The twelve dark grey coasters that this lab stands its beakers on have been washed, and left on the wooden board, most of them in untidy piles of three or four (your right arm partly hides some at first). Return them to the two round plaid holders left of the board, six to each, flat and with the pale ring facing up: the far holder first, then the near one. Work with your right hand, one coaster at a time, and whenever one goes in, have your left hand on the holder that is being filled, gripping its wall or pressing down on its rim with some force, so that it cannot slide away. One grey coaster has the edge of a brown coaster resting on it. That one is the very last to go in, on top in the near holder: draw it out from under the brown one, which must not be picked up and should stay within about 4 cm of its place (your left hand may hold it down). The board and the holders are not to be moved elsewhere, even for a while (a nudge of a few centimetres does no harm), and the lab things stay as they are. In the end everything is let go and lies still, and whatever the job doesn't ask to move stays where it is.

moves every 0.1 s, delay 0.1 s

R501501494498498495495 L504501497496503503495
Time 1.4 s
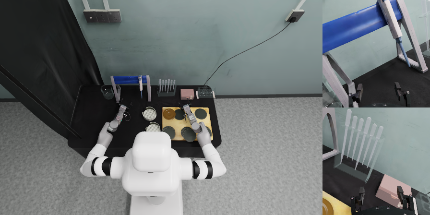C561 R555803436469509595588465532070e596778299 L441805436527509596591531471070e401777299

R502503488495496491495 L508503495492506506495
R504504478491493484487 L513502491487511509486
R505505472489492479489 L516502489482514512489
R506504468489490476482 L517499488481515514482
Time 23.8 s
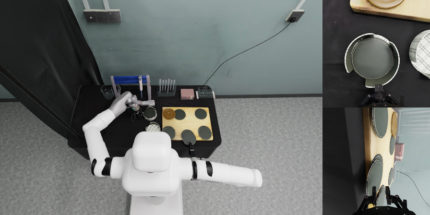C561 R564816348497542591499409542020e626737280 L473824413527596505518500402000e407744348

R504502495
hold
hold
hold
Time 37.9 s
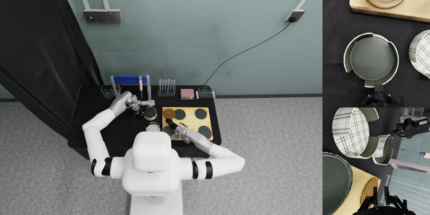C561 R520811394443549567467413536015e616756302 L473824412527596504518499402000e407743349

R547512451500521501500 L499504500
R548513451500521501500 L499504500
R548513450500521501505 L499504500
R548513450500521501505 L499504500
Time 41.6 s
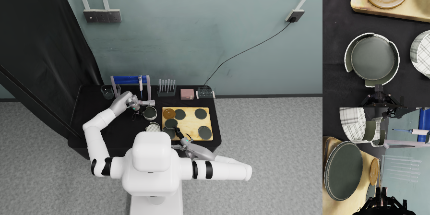C561 R531810384453531582484405527004e620752291 L473824413527596505518500402000e408742349

R448492546500477499497
R448492547500477499497
R451493544500479499497
R454495542500481498497
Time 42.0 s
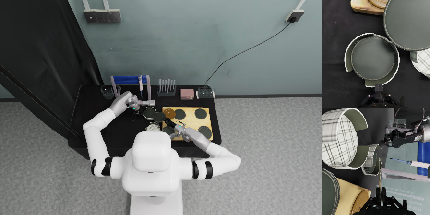C561 R513810398430534563476406523004e613760305 L473824413527596505518500402000e408742349

R466500531499488496497
R476502523498495495497
R488503509499499497497e486506510
R495499503e494505501
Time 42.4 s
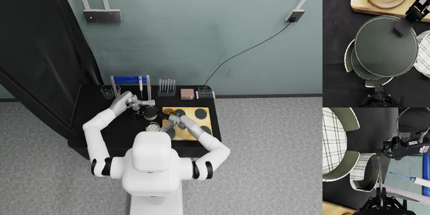C561 R498811411422539549467408521004e601765320 L473824413527596505518500402000e408742349

hold
hold
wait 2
R494505503 L500501500
R490511506 L500503500
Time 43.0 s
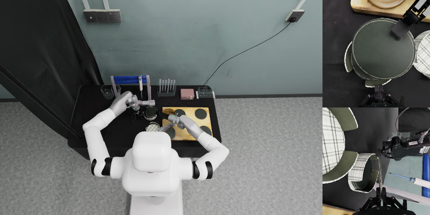C561 R497811411422539549466408520004e599766321 L473824413527596505518500402000e408742349

R488515507 L500504500
R489515507 L500505499
R491512505 L500504499
R494509504 L499504499
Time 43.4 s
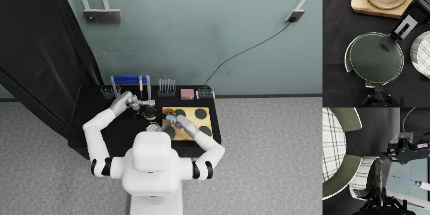C561 R493816414422539549467408521004e594768323 L474824413527596505518500402000e408743349

R497505502500499500514 L499504499
R498502500500499500512 L499504499
R499500499500500500510 L499504499
R501500500 L499504499
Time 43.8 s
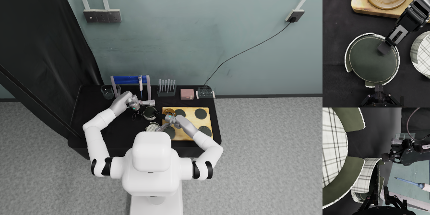C561 R492818414422539549467408520014e593769324 L474824413527596505518500402000e408743349

R510500495 L499504499
R519501490 L499504499
R527490484498501499500 L499504499
R531478481497503499500 L499504499
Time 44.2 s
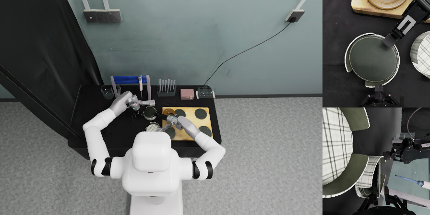C561 R495818413422539549466408520015e595768322 L474824413527596505518500402000e408743349

R530484483492512494500 L499504499
R527499484486520488500 L499504499
R520503481483522488494 L499504499
R520502482483522488494 L499504499
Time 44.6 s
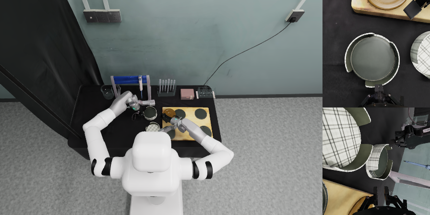C561 R508815406436553555463415538015e606764315 L474824413527596505518500402000e408743349

R520503483483523488494 L499504499
R518502485484523488500 L499504499
R515502486485521489500 L499501498
R514502487486519490500 L499499498
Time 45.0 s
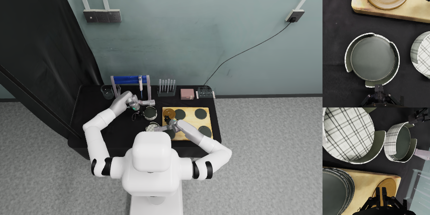C561 R518818399468577555468436570005e604764317 L474824413527596505518500402000e408743349

R511501492490514492496
R507500496493509495500
R504500499497505497500
Re500495506
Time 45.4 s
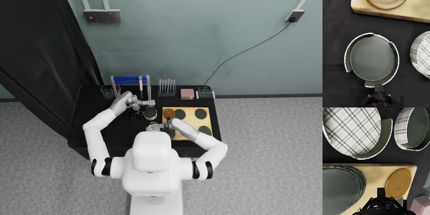C561 R523819395488588546479453586000e599764324 L474824413527596505518500402000e408743349

Re501496503
hold
hold
hold
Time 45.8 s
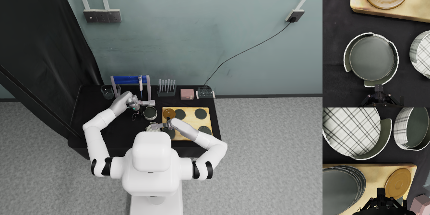C561 R523819395489588546480453586000e598763326 L474824413527596505518500402000e408742349

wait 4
R495509497
R491519495
R492520492
R497516492
R501508490
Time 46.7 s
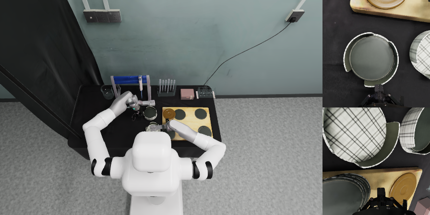C561 R521824394490588546480453586000e597765325 L474824413527596505518500402000e408742349

R502503486
R503500485e509495496
R503501485e509495496
R502498489
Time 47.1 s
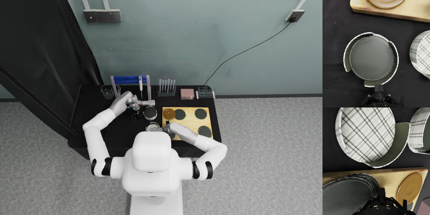C561 R522825389490588546480453586000e599765323 L474824413527596505518500402000e408742349

R500496493
R500497490
R501499486
R500497487
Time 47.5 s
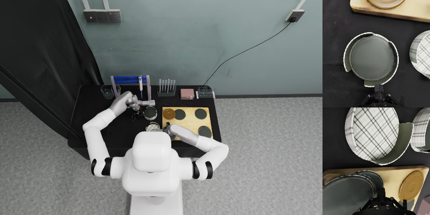C561 R523824386490588546480453586000e601764322 L474824413527596505518500402000e408742349

R500494492
R498494508
R496496521
R495500527
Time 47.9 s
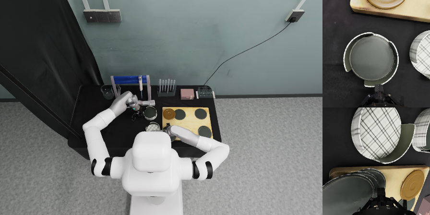C561 R523823385490588546480453586000e601763322 L474824413527596505518500402000e408742349

R495504527
R497503517
R499500507
R498499501
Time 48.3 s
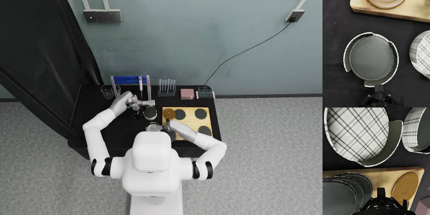C561 R522824393490588546480453586000e598764325 L474824413527596505518500402000e408742349

R498499500
R498499500
hold
R498503501
R497507501
R499509499
R500508498
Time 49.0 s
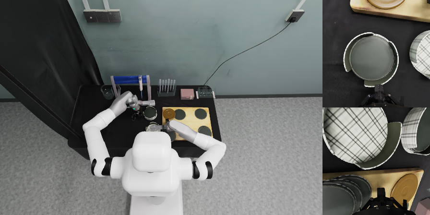C561 R521825394490588546480453586000e597764325 L474824413527596505518500402000e408742349

R501505495
R501503492
R502501490
R503501489
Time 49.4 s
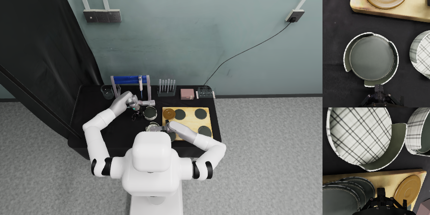C561 R521826392489588546480453586000e597765324 L474824413527596505518500402000e408742349

R504502487
R504503485
R504503485
R504503485
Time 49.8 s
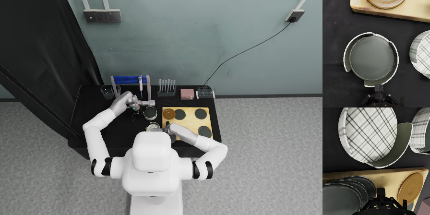C561 R522826388489588547480452585000e599765322 L474824413527596505518500402000e408742349

R504503487
R503503489
R502499494
R501495498
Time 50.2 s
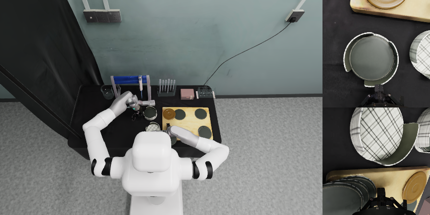C561 R523826384489588546480452586000e601764320 L474824413527596505518500402000e408742349

R501488499
R501482499
R500487500
R500495501
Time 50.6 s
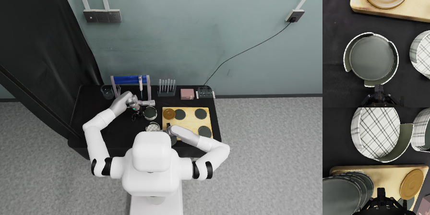C561 R523822383489588545480453586000e602763322 L474824413527596505518500402000e408742349

hold
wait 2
R503499490504499502514
R506498480509498503506
R511499462514497505507
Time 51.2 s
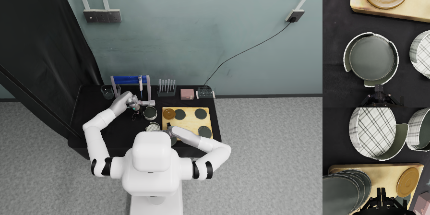C561 R523820384488586549480450584001e603762320 L474824413527596505518500402000e408742349

R512498451518497506500
R515501440519496507509
R515502436520495507507e529479425
R516503437518496506509e522475436
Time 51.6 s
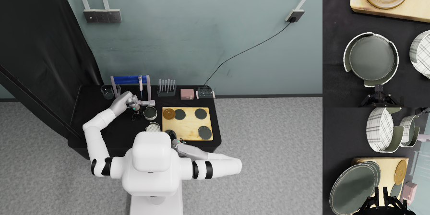C561 R528816367478564574482423561011e615759296 L474824413527596505518500402000e408742349

R515505440515497506506
R512506456511497504506
R510507469506498502500
R505504484
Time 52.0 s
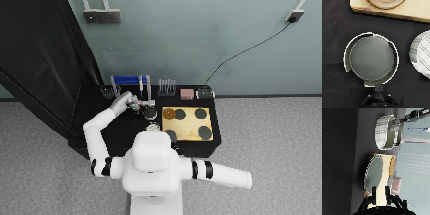C561 R532815350471544585486410542019e620752279 L474824413527596505518500402000e408742349

R502504493
R500501499
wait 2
R499511501 L501499502
R499521503 L502498503
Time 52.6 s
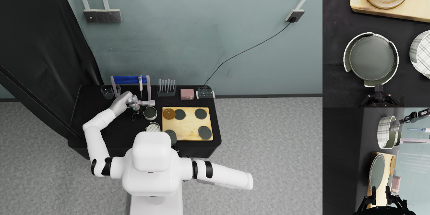C561 R533817346470542585486409540021e621751277 L473824413527596505518500402000e408742349

R499520505 L503499502
R498513506 L502501500
R497507509
R496504511
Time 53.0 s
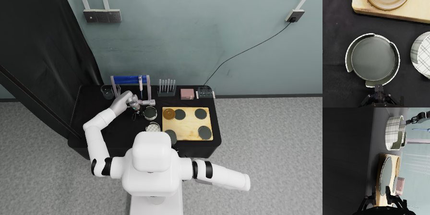C561 R532823347470543585486410541021e619755277 L474823414527596505518500402000e408742349

R496501512
R496501512
R498500508501500500479
R499499504501500500479e498503495
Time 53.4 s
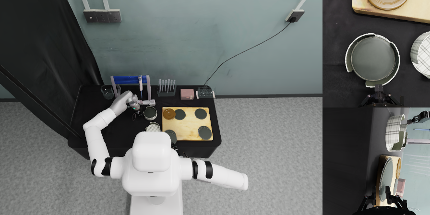C561 R531825351470543585486410541016e617757278 L474823414527596505518500402000e408742349

R499499501501500500489e499501494
R500501499500501500493
R501492499499500500493
R501483499499500500493
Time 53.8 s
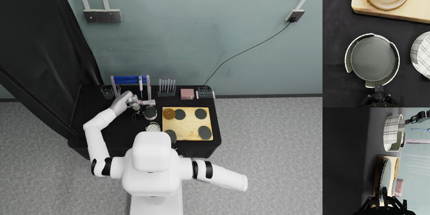C561 R531823352470542586486409539008e617758277 L474823413527596505518500402000e408742349

R499469502508500503493
R497460505517499506494
R487473524512492504500
R477487543505485501500
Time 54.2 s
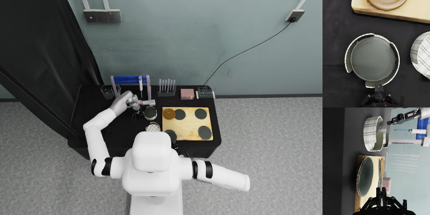C561 R529812354466530589490405528004e618755278 L474823413527596505518500402000e408742349

R473488561503483499500
R472491563502482498497
R471491565501482498497
R471492565501482498497
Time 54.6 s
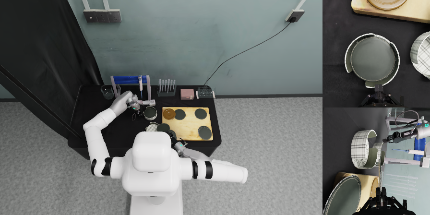C561 R518811374444531577483405525004e617757289 L474823413527596505518500402000e408742349

R471490566501482499497
R471491566500482499497
R473492563501484498497
R474494559501486498497
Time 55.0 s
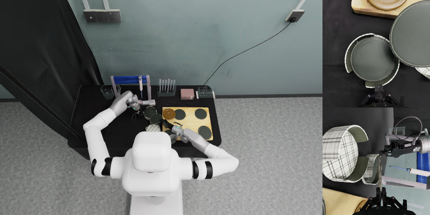C561 R505810397426533558474406521004e609764305 L474823413527596505518500402000e408742349

R478500542499491496497
R482503527498497495497
R489502510498499497497
R495500503
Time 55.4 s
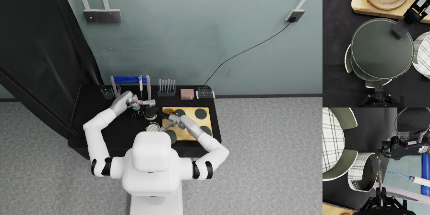C561 R498810412422539549467408521004e600767320 L474823413527596505518500402000e408742349

hold
hold
hold
hold
hold
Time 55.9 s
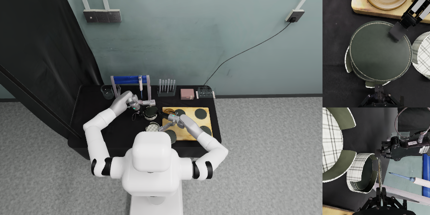C561 R497810412422539549467408521004e599767321 L474823413527596505518500402000e408742349

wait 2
R497505502 L500502500
R493510504 L500504500
R490513504 L500504500
R490513504 L500505499
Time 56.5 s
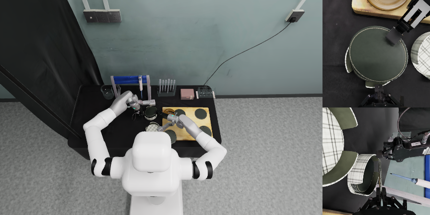C561 R496813413422539549467408521004e597768322 L474824414527596505518500402000e408742349

R492510504 L499505499
R494508503 L499504499
R497504502500500500514 L499504499
R499501500500499500512 L499504498
